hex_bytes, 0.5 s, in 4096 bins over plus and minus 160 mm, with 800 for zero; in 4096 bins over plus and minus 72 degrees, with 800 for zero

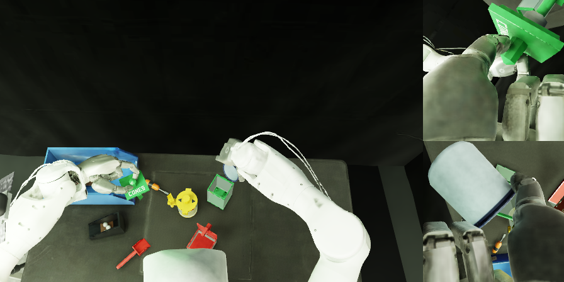R 96 1114 488, 31 95 7, 56 -12 -82, 72, tips -63 -53 199, -64 -141 198, -28 -80 96, -7 -84 89, 10 -90 78. L -226 1008 391, 68 71 -18, 26 0 97, 17, tips -41 81 192, -41 107 192, -26 77 97, -6 78 93, 13 85 83. Camera 1311, 1 88 47, 100 -1 0

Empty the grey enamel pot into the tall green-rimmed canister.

81E8048087F17D78046BF800800800800800800800800800800800800800800800800800800800800800FDB800800800800800800800800800800800800800800800
